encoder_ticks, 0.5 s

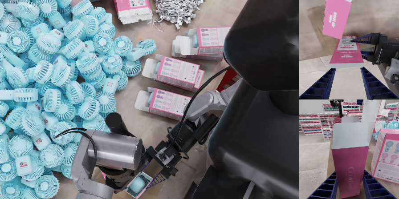R joints -10 -7 58 -68 49 -24 -45, 184 223 71, 20 97 -15, 98 -20 1, 47. L joints -55 76 -58 -133 82 88 30, 206 234 196, -13 4 -99, -21 -98 -2, 57. Camera 129 268 1113, 16 -27 -95, -86 -51 0
1930,1969,2702,1275,2608,1772,1540,47,1426,2909,1383,532,2978,3047,2391,57

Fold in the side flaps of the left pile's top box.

1930,1969,2702,1275,2608,1772,1540,2,1440,2923,1379,504,2969,3039,2377,103
